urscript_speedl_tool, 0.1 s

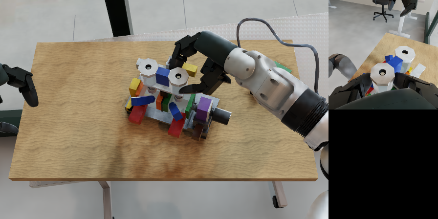R 8 556 347, -79 52 -33, -40 -3 91, 31, tips -27 59 124, -25 97 121, -53 37 50. L -256 555 282, 58 74 -34, 37 14 92, 48, tips 21 51 121, 23 107 118, 49 35 46. Camera 803, -3 89 46, 100 3 0

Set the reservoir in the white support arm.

speedl(in_tool([0.003, -0.004, -0.040, 0.01, 0.05, 0.01]), a=5) # right
rq_move(108) # right
set_thumb([-0.005, -0.029, 0.003]) # right
set_index([-0.005, 0.018, 0.003]) # right
set_middle([0.000, 0.000, 0.000]) # right
speedl(in_tool([0.000, 0.000, 0.000, 0.00, 0.00, 0.00]), a=5) # left
rq_move(111) # left
set_thumb([0.000, 0.000, 0.000]) # left
set_index([0.000, 0.000, 0.000]) # left
set_middle([0.000, 0.000, 0.000]) # left
